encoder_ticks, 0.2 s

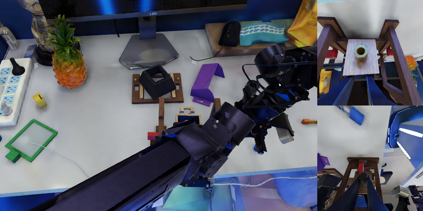R joints -4 95 69 -56 -22 103, 323 -259 95, 10 36 -93, -96 28 1, 15. L joints -65 134 116 -39 -34 143, 346 -162 108, 66 -16 -73, 26 97 2, 26. Camera 71 -12 607, 59 -15 -80, -25 -97 0
2005,3132,2828,1406,1800,3218,15,1312,3571,3363,1607,1663,3678,26

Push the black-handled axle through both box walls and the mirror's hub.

2021,3135,2832,1411,1796,3237,0,1311,3571,3361,1610,1661,3677,25
